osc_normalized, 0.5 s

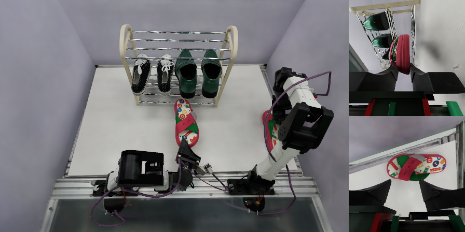R 323 -476 117, -15 -55 -82, -96 27 -1, 88. L 177 -6 100, 95 -32 -5, -2 8 -100, 30. Camera -115 41 855, 50 0 -86, -1 -100 0

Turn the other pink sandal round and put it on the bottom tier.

[0.003, -0.012, -0.019, 0.006, -0.001, -0.005, -1.00, 0.000, 0.000, 0.000, 0.000, 0.000, 0.000, 0.56]
